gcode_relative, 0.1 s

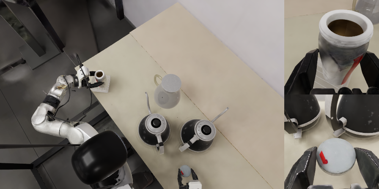R 244 -212 90, 48 78 -41, 84 -54 -5, 50. L 177 363 133, 88 -24 -40, -26 -97 1, 50. Camera 102 -88 996, 21 29 -94, 81 -59 0

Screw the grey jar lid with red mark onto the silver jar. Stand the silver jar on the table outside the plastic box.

T1 G91 G1 X0.0 Y8.3 Z9.5 A0.8 B-0.4 C2.7 S8.5
T2 G91 G1 X2.5 Y-7.3 Z1.9 A0.0 B-0.1 C-2.6 S7.1
